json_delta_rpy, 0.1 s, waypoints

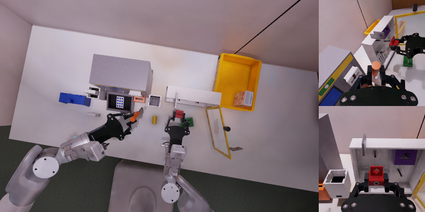R 605 -116 176, 98 -2 -19, -1 -100 1, 27. L 577 46 260, 57 -77 -27, -82 -51 -28, 15. Camera 605 -44 812, 5 1 -100, 14 -99 0

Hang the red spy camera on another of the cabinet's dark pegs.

{"right": {"position": {"x": 0.4, "y": 0.4, "z": 0.9}, "rotation": {"roll": 0.4, "pitch": -0.3, "yaw": 0.5}, "grip": 0.25}, "left": {"position": {"x": -21.8, "y": 5.1, "z": -23.9}, "rotation": {"roll": 12.1, "pitch": -21.9, "yaw": -7.0}, "grip": 0.00}}
